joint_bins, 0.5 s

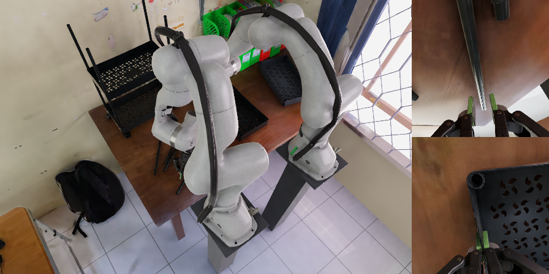R joints 5 51 -1 -108 1 162 95, 613 -184 32, 5 0 -100, -100 0 -5, 4. L joints -15 34 13 -154 64 165 -6, 248 259 35, -21 37 -90, -87 -49 0, 27. Camera -285 499 1219, 46 -32 -83, -57 -82 -1

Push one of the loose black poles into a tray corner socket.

128 128 128 128 128 128 128 0 125 139 131 135 134 134 120 78
